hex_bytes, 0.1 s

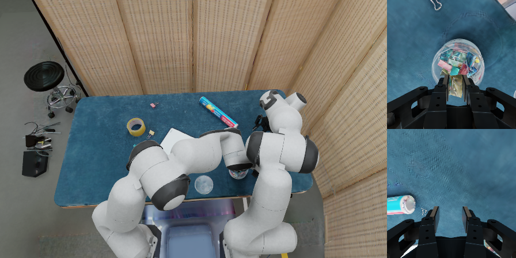R 376 1158 654, -41 91 -4, 46 17 -87, 34. L 262 1134 447, -2 98 19, -69 13 -71, 18. Camera 1252, 1 87 50, 100 -1 0

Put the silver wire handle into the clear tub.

8008008008008008009977A08247EA7F78037DDFFF
